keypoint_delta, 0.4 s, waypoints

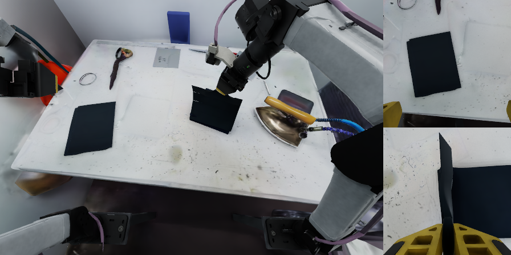R 89 366 326, -45 89 7, 43 14 89, 8. L -342 241 223, 1 87 49, 100 0 -1, 94. Camera 552, 0 89 46, 100 1 0

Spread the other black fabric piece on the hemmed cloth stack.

R505520513505502497497501482 L500500500505500500496500500
